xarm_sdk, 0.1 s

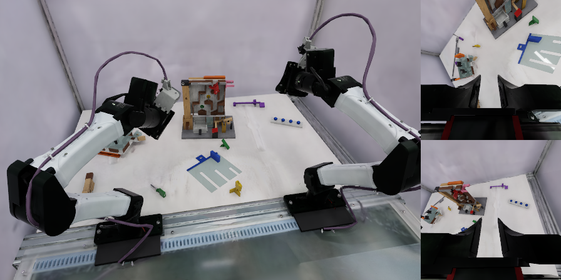R 282 -257 303, 95 6 -30, -1 -97 -23, 38. L 235 197 222, 76 -29 -57, -57 -73 -38, 41. Camera -472 137 727, 76 -14 -63, -17 -98 0
right.set_servo_cartesian([281.6, -257.3, 302.9, -142.9, -67.6, -35.6])
right.set_gripper_position(365)
left.set_servo_cartesian([235.2, 196.7, 221.9, -146.2, -46.3, -63.8])
left.set_gripper_position(385)

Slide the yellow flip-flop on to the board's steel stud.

right.set_servo_cartesian([240.5, -280.3, 279.9, -164.8, -71.1, -12.2])
right.set_gripper_position(369)
left.set_servo_cartesian([223.0, 185.2, 203.8, -144.1, -38.0, -72.1])
left.set_gripper_position(391)
